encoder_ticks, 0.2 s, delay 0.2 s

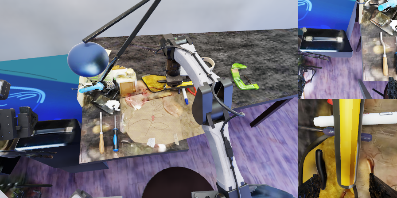R joints 16 148 144 -80 8 106, 504 -109 69, 14 -10 -98, -99 0 -14, 54. L joints 48 69 90 -83 23 39, 209 364 313, 58 6 -82, 5 -100 -4, 94. Camera -1 32 709, 54 -3 -84, -5 -100 0
2228,3727,3683,1142,2142,3249,54,2590,2833,3075,1105,2307,2496,94

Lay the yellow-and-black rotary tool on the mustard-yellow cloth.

2228,3711,3646,1158,2178,3265,55,2590,2833,3075,1105,2307,2496,94
